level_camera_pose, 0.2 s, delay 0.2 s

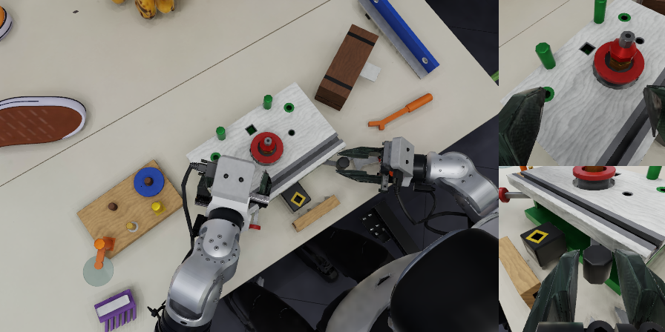R 170 699 184, -96 26 15, 15 0 99, 27. L -9 635 158, 18 56 81, 97 2 -23, 71. Camera 771, 1 97 25, 100 -1 0
R542675296404526515515500599027 L498659289518556581597502477071

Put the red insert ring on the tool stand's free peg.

R547671296405526515516501599027 L505658293526560576594500467072
